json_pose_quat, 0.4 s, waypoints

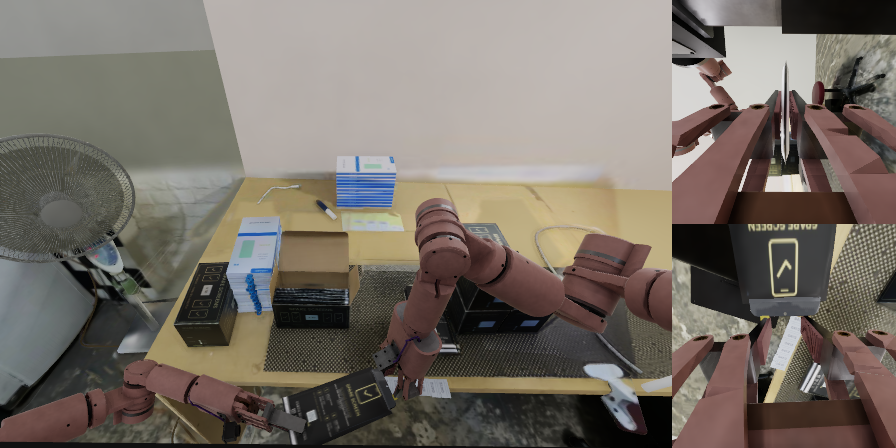R 281 -102 105, -3 6 -100, 94 33 -1, 34. L 210 76 97, -27 -96 0, 0 0 -100, 7. Base. Camera 58 0 688, 76 1 -65, 1 -100 -1
{"right": {"position": [0.281, -0.102, 0.105], "rotation": [0.031, -0.577, -0.816, -0.017], "gripper": 0.034}, "left": {"position": [0.210, 0.076, 0.097], "rotation": [0.096, -0.097, -0.702, 0.699], "gripper": 0.007}, "base": [0.000, 0.000, 0.000]}

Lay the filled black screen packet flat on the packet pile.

{"right": {"position": [0.278, -0.090, 0.105], "rotation": [0.031, -0.576, -0.816, -0.017], "gripper": 0.033}, "left": {"position": [0.210, 0.076, 0.098], "gripper": 0.000}}
